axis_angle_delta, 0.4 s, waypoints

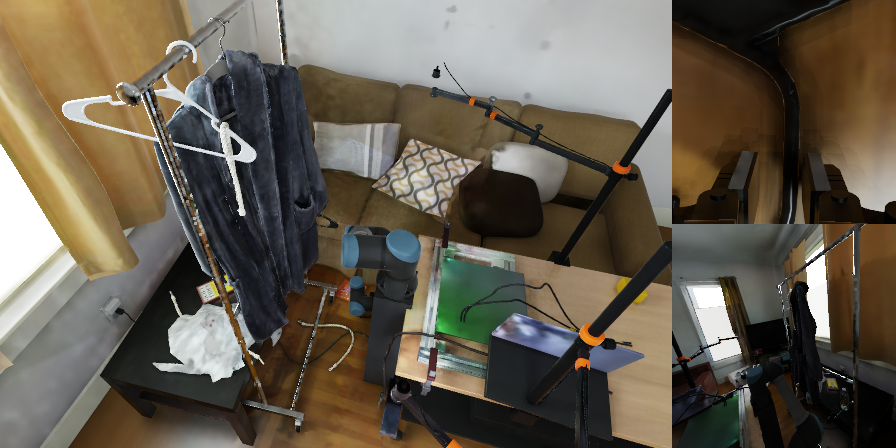R 289 160 25, 0 -14 -99, -100 -3 0, 19. Camera -862 -11 1932, 67 19 -72, 27 -96 0

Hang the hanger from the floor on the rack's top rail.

position: -0.3 -0.1 -0.1; rotation: -0.60 0.78 0.17 0.3; gripper: 1.9
